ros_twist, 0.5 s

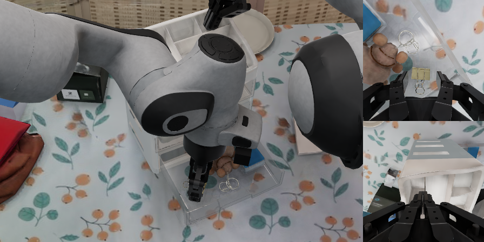R 663 -83 251, -15 34 -93, -92 -38 0, 2. L 453 -49 40, -8 8 -99, -97 22 9, 47. Camera -121 2 965, 61 -2 -79, -4 -100 0

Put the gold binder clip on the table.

right_twist: {linear: {x: 0.000, y: -0.001, z: 0.002}, angular: {x: 0.00, y: 0.00, z: 0.00}}
right_gripper: {position: 0.000}
left_twist: {linear: {x: -0.001, y: 0.000, z: 0.004}, angular: {x: 0.00, y: 0.00, z: 0.01}}
left_gripper: {position: 0.000}
